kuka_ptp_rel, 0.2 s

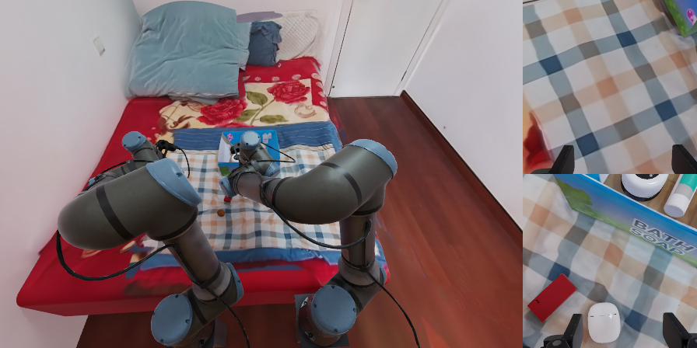R joints -54 -111 -106 -37 88 8, 600 29 162, 28 13 -95, 46 -89 1, 70. L joints -58 -105 -107 -47 77 54, 601 370 194, 29 -12 -95, -39 -92 -1, 82. Camera -95 -42 987, 65 -1 -76, -5 -100 -3

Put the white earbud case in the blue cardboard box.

R: PTP_REL {A1 0.93, A2 1.04, A3 -2.93, A4 1.73, A5 0.40, A6 -1.01}
R: GRIP(70.3)
L: GRIP(82.9)
